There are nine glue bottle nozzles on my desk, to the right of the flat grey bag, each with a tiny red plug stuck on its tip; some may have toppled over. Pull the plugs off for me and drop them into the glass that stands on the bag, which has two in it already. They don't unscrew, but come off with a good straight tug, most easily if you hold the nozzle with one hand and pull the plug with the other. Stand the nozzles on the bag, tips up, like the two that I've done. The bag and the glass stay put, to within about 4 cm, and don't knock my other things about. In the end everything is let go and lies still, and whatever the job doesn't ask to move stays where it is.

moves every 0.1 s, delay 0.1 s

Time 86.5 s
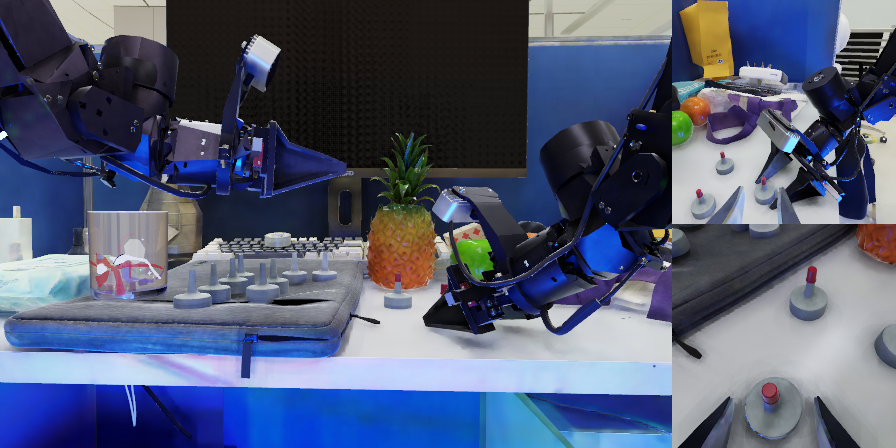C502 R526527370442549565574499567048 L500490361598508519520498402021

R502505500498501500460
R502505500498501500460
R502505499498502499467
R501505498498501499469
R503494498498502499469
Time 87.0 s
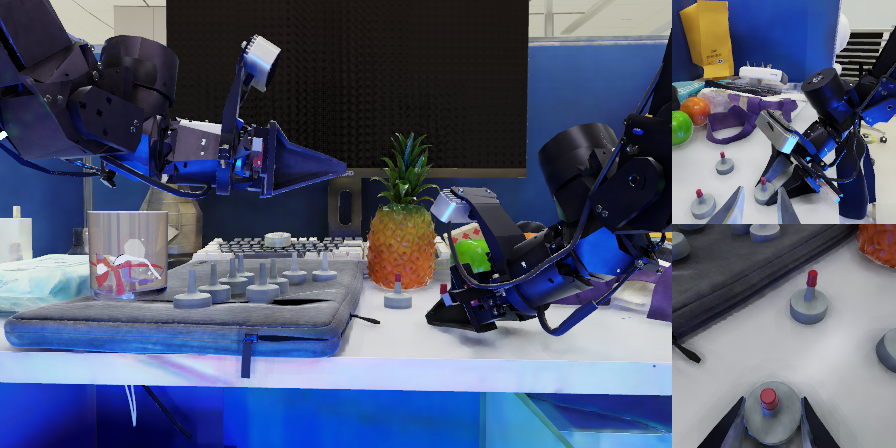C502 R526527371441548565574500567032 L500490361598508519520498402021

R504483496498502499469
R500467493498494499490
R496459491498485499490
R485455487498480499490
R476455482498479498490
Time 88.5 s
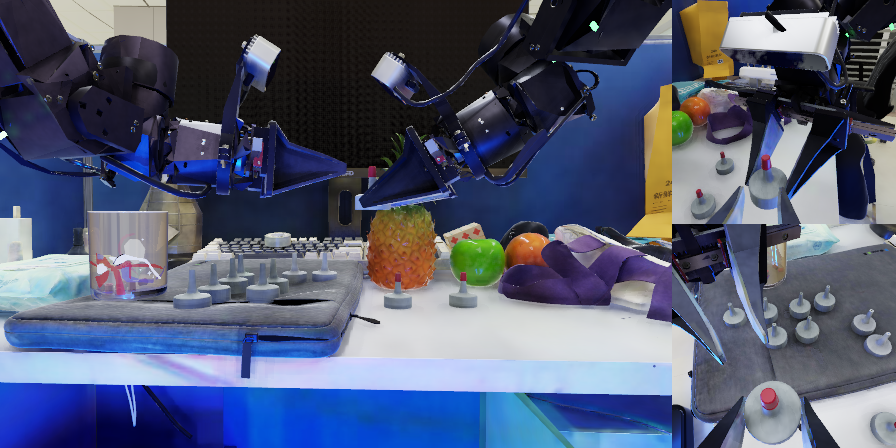C502 R506498362417550526530500596032 L500490361598508519520498402021

R499500498
R500500498
R500500498
R500500498
R500500498
R500500498
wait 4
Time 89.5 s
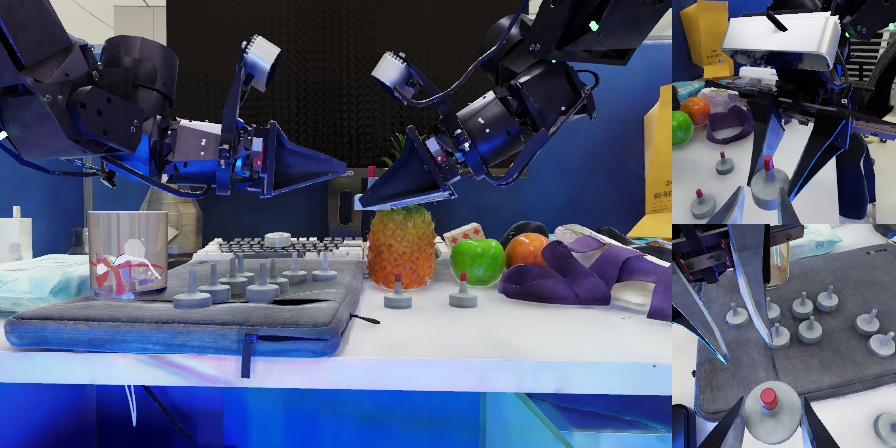C502 R506498362417550525529501596032 L500490361598508519520498402021

L507501500
L515501501
L519501503
L517502504
L511502505
L509502504
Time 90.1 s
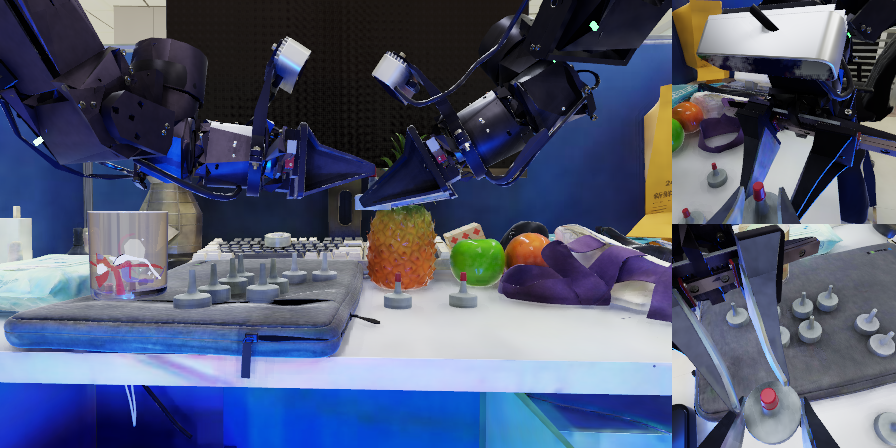C502 R506498362417550525529501596032 L508491361598508518518498402021

L504501503
L501501502
L500501502500499501479
L500502502500499501479
L500502501500499500492
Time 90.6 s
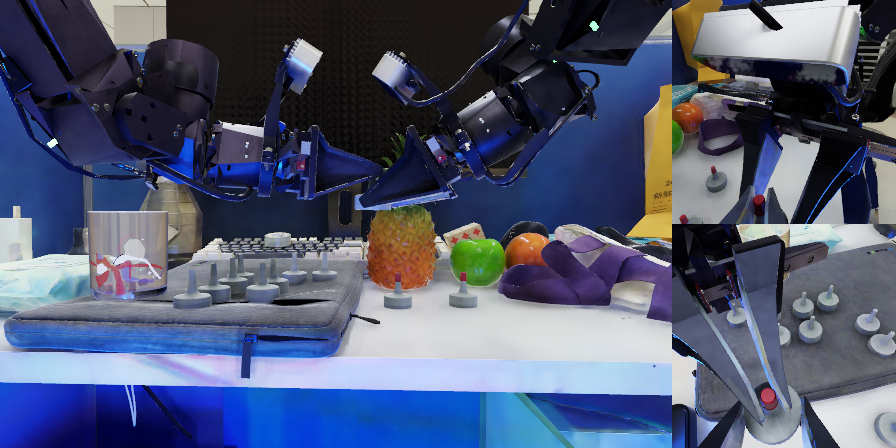C502 R506498362417550524529501596032 L509490362598508519519498402008

L500502501500499500493
R499504500 L500497501500499501493
R499508500 L500493501
R499512500 L500488501
R500515499 L500482500
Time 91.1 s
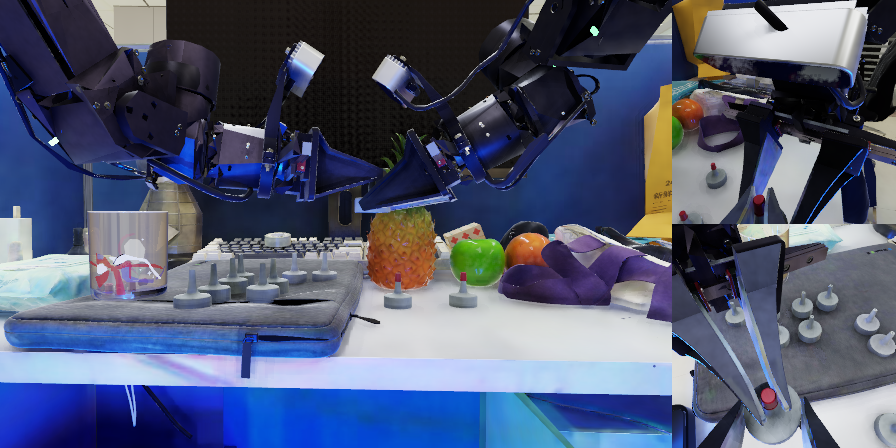C502 R506499362416548525528500596032 L509491362598510520520496402008

R501518499 L500478499
R503521500498502498490 L501474499504501498493
R504522500498503500490 L496472498505502497493
R505522500499504502490 L492469497506502496493
R499521498497505499490 L481470496506499498493
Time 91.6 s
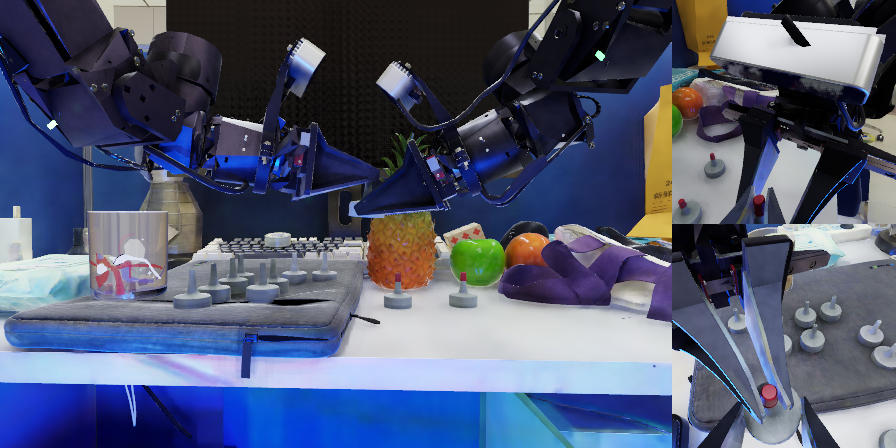C502 R506504361414544524527501596032 L508486361598510519519496402008

R491504500500505500490 L470488498501493504493
R481498500501509499490 L459502501497491508493
R476499498500513498490 L452504505497490508493
R471499498500516498490 L444506510497490508493
R469501499500517498490 L441508513496490508493
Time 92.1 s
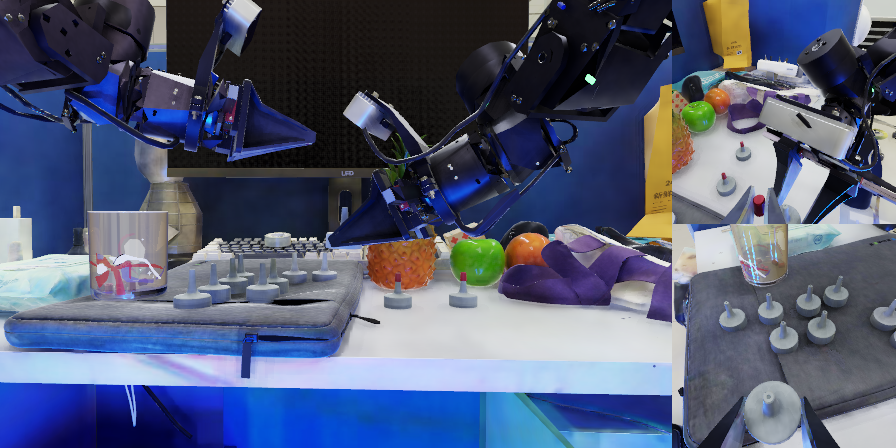C502 R498507360418547533538502592032 L491483362594517530531496405008

R466507499499518498490 L441510514496491508493
R466512499500518499490 L442510515497492508493
R473521500500518499490 L444509516497492507493
R481525501500518499490 L445509516497492507493
R490522503500516500490 L452513513497493507493
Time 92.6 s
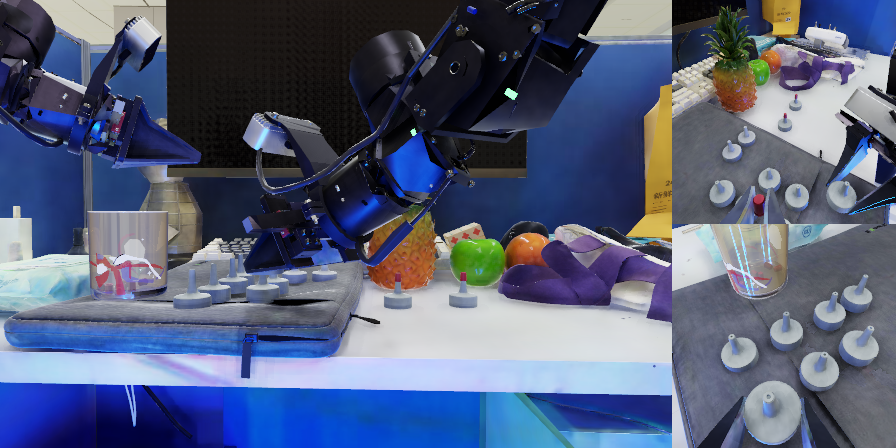C502 R481513357430550550558500581032 L462487372585530544547496412008

R497519505501514500490 L459517511496493507493
R500514505501509501490 L471519508496492507493
R502510504501505501490 L479520506497491507493
R501504502501503500490 L489513502498494505493
R502504500 L495507500499497502493
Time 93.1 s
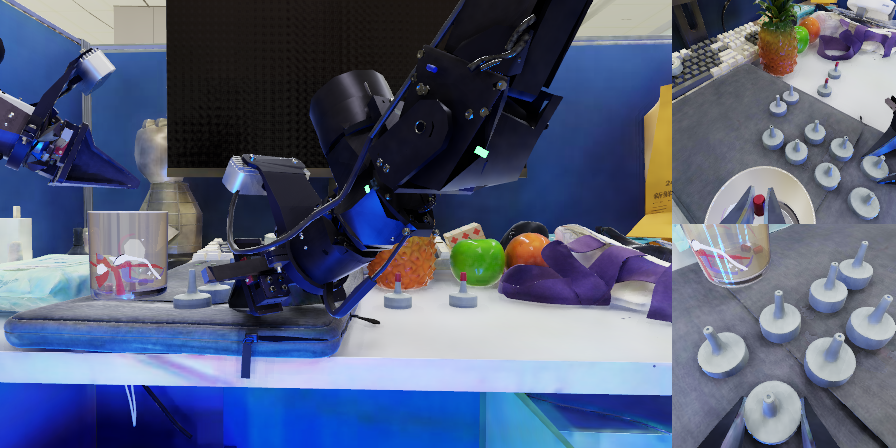C502 R479520358436549559568500573032 L446494377574541553559498419008

R503504500 L498502500
R503504500
R503504500
R503504500
R503504500
R503504500
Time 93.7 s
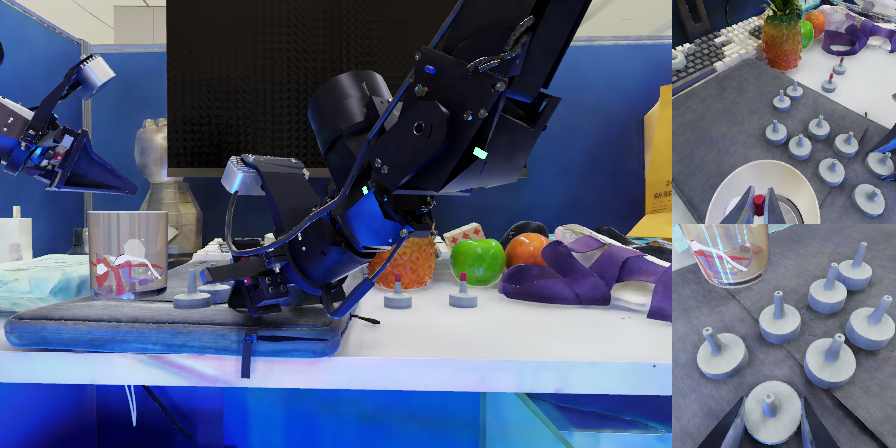C502 R479520358437549560569500573032 L446494377574541554559498420008

R503504500
R502504500
R502503500
R503504500
R503504500
R502503499500501499514 L500500499500500500515
R502503499500501499513 L500500499500500500515
R503503500499501499510 L500499500500500500511
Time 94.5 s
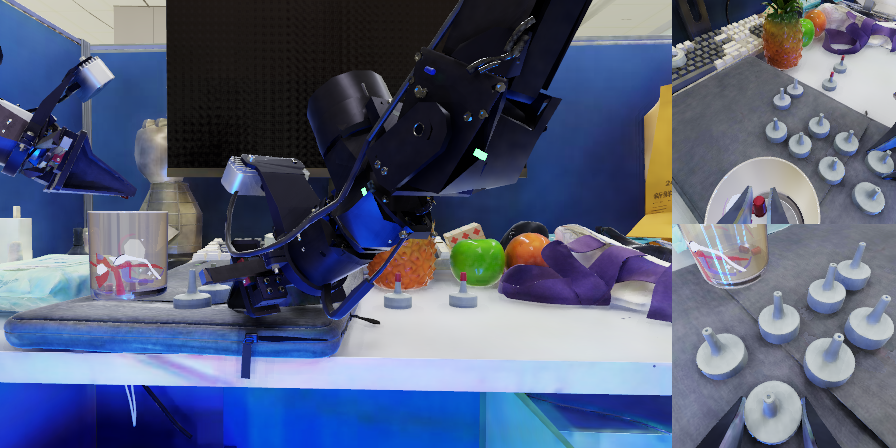C502 R479520358437549561569500572038 L446495376574541554560498420015

R503503499
R507494496 L500489496
R511485494 L500480492
R522474497499503499500 L516478486501502499500
R529465504501507501500 L531482482500503499500
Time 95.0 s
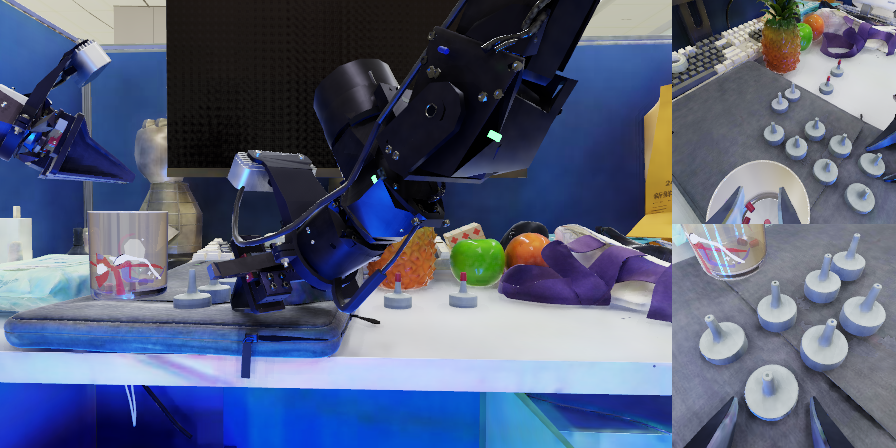C502 R483519356439552560570500571043 L446490374573541554560499420021

R541467513501510501500 L547491480501508495500
R550474519500512500500 L553497482503510492500
R556481526500512500500 L555502483503512491500
R555486528501512500500 L557500484504513490500
R553491530501511500505 L557502486505513490500
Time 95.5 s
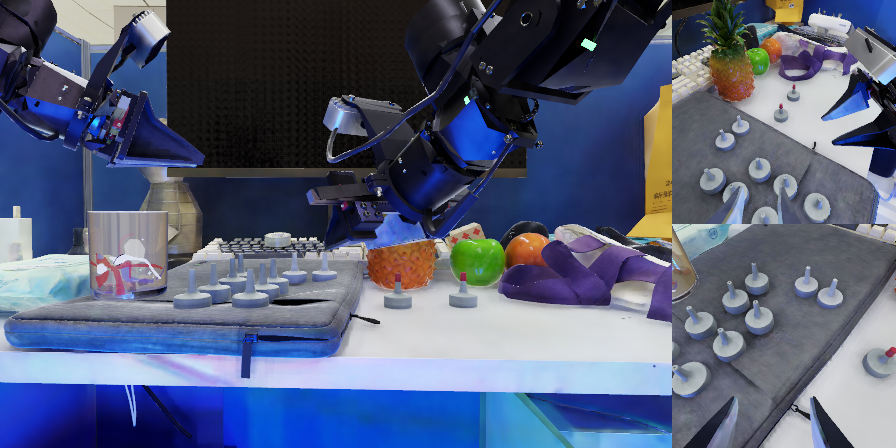C502 R508507365453552571583500555043 L471488364585531543546497411021

R551493531501510500505 L558504487504513490500
R549496533502510501500 L554502490504513489500
R547500534502510501500 L550502493504513489500
R538507532502510500500 L540499498505512489500
R530508531503510501500 L532497500506512489500
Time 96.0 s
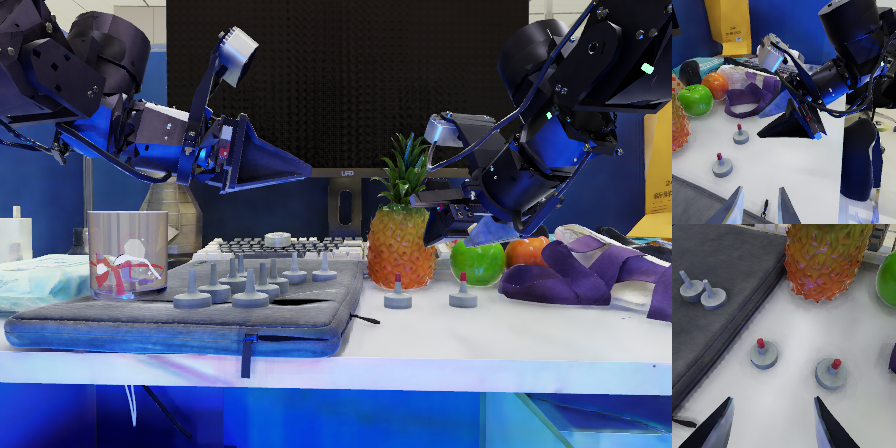C502 R531509378466553578592500540048 L494491360595517527528496404021

R518511525504511501500 L518496500504508493500
R508511520504511501500 L506497500502504497500
R504503513504508501500 L502497500
R500494507504503501500
R499490505504501501500
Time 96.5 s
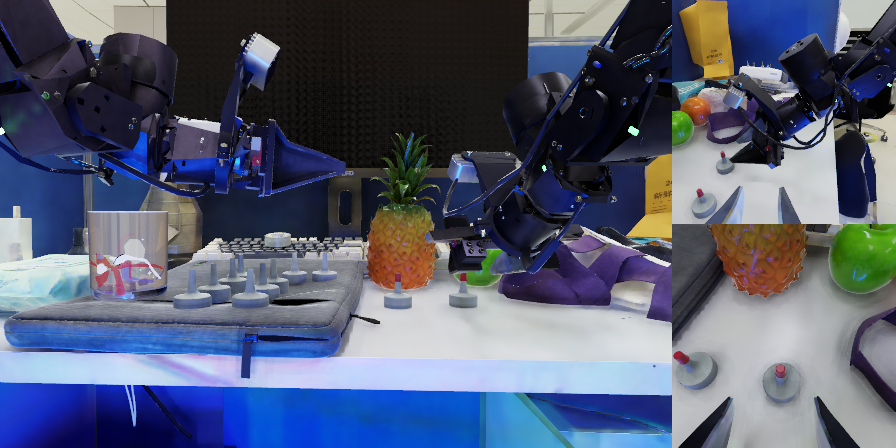C502 R538516386478552582597500526048 L500490360598508519520499402021

R499492504
R499493504
R499493504
R499493503
R499493503
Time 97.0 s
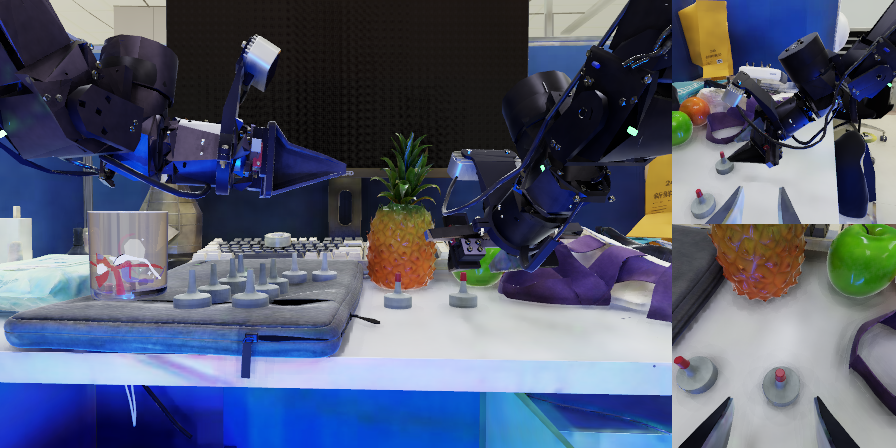C502 R538516387479552583597500525048 L500490360598508519519499402021

R499493504
R499493503
R499493503
R499493503
R499493503
R499493503
R499494503
R500495502
R500497501
R500497501
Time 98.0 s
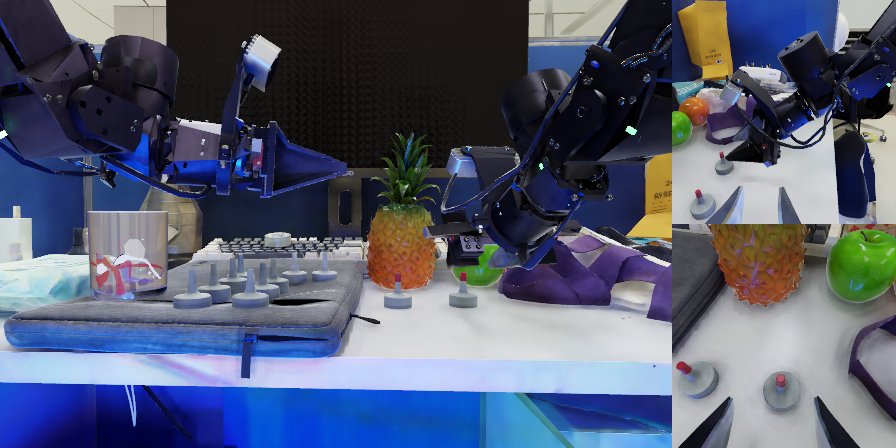C502 R538515387479550584597500525048 L500490360598508519519499402021

R500497501
R500498501
R500498501
R500497501
R500497501
R500498501
R500498501
R500497501
R500509506
R500520511
R500528511
R499526510
R499517509
R500511507
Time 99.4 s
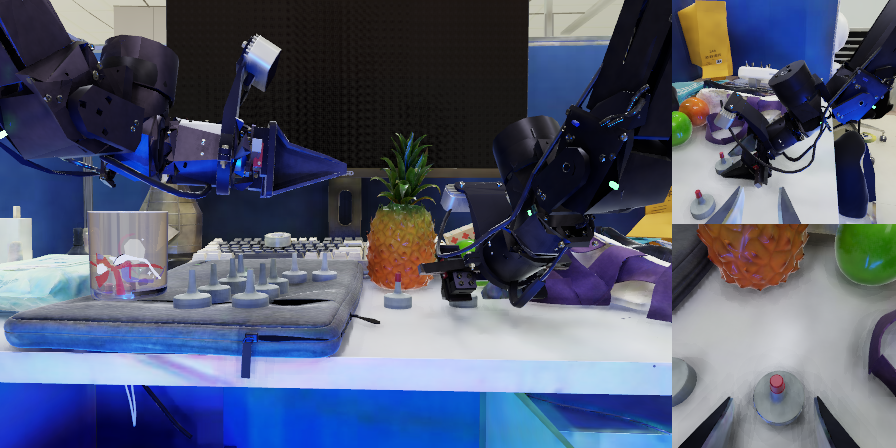C502 R537526391479551583597500525048 L500490360598508519519499402021

R500504504
R501503502
R501503500499500500460
R501503500499500500460
R501504499499500500467
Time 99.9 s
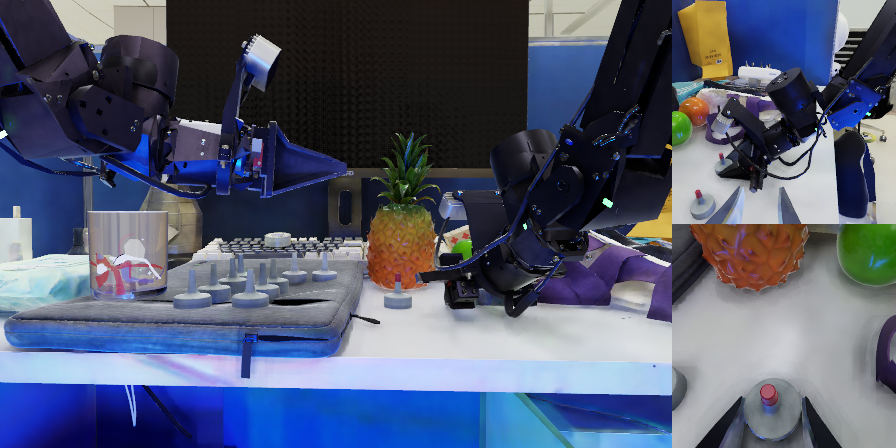C502 R537527393479549584597499525032 L500490360598508519519499402021

R501503500499500500469
R500492497499500500469
R500480494499500500469
R494465487498490499490
R489457482497481498490
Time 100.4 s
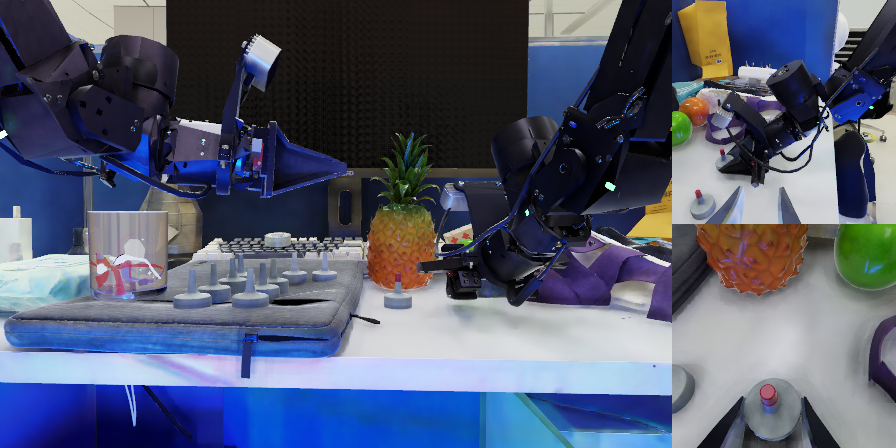C502 R536520391476550583596500527032 L500490360598508519519499402021

R476459470495472497490
R468463462495468497490
R459470456496465498490
R454476453498465499490
R455485454499465500490
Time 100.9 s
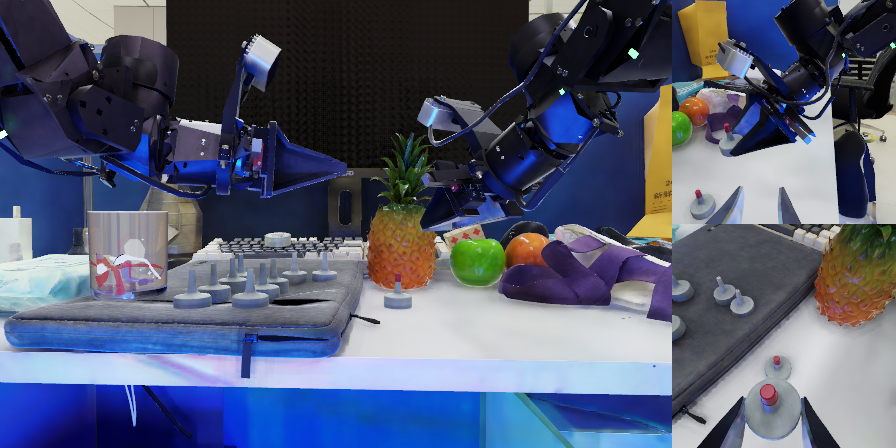C502 R524503378446554564576500564032 L500490360598508519519499402021

R459488459500465502490
R468491466501466504490
R475494472502466505490
R486500482501478503490
R495501489500490502490
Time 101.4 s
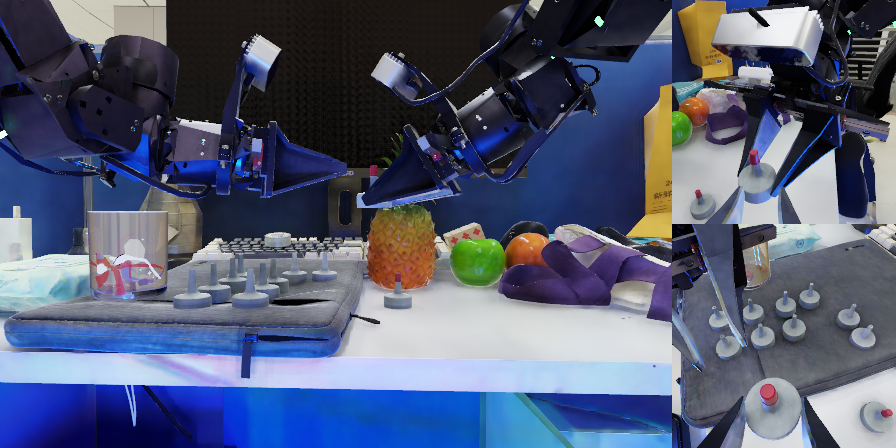C502 R507498363418550527532501595032 L500490360598508519519499402021

R499499495500496501490
R499499497
R500500497
R500500497
R500500497
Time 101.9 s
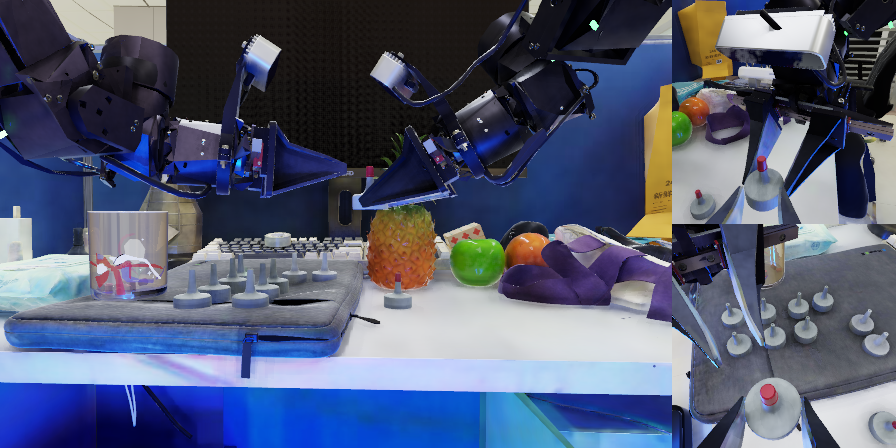C502 R506498363418550527530500595032 L500490360598508519519499402021

R499500497
R499500497
R499499497
R499499496
R499500496
R499500496
R499500496 L507500502
R499500496 L514500504
R499500496 L518501505
R500500497 L516502505
L512503505
L509503504
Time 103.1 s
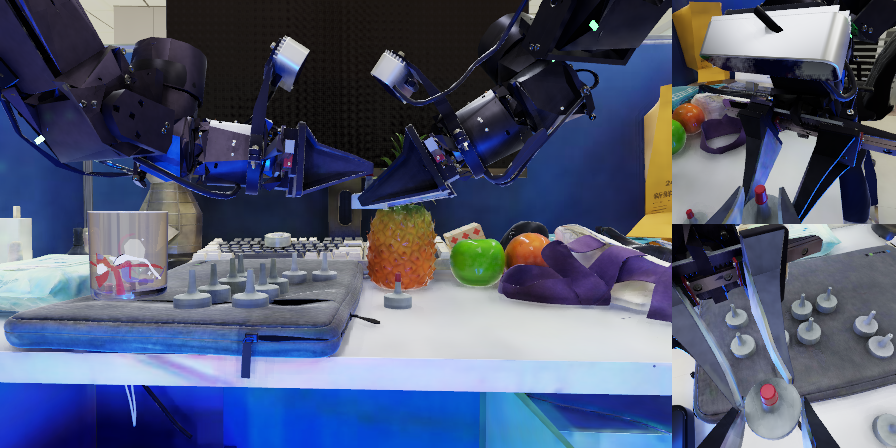C502 R506498362417549525529501596032 L508490362598507518518499402021

L504502503
L501502502
L500501502499498500478
L500501502499498500478
L500501503499498500491
